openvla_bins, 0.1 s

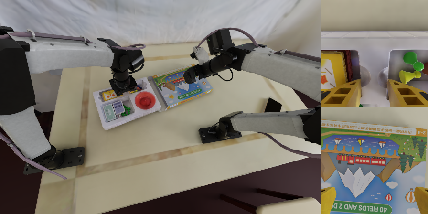R 169 -161 594, -30 -2 95, 86 -44 26, 94. L -172 -71 595, -16 37 92, 89 -35 29, 30. Camera 567, 8 -44 -89

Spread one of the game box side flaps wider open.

129 128 136 128 127 128 255 129 127 128 129 129 128 0
